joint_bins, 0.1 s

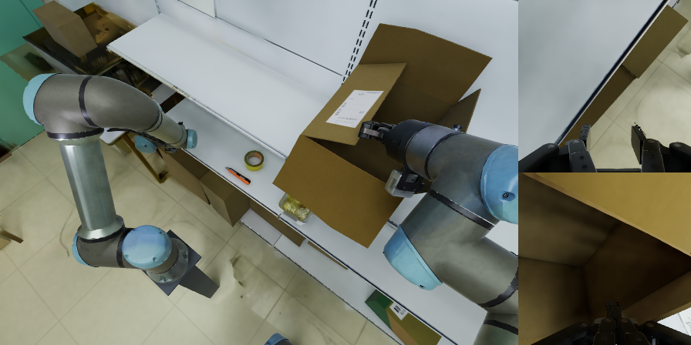R joints 89 -108 101 -124 -54 -17, 478 -23 737, 53 58 -61, -59 78 23, 0. L joints 124 -54 119 -163 -92 -94, 385 717 123, 12 5 -99, -78 -62 -13, 47. Camera 51 -58 1172, 39 30 -87, 61 -79 0

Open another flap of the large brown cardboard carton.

129 128 128 125 130 129 0 128 128 128 128 128 128 134
